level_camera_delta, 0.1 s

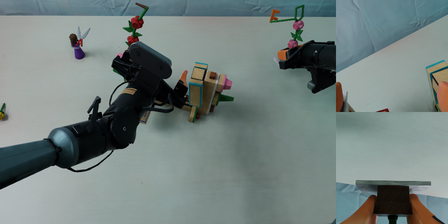R 354 622 533, -31 69 66, -90 1 -43, 31. L 1 494 388, 38 31 87, 86 24 -46, 94. Camera 706, 2 88 48, 100 -2 0

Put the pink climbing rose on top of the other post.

R464466496503488502469 L529516483505510507505
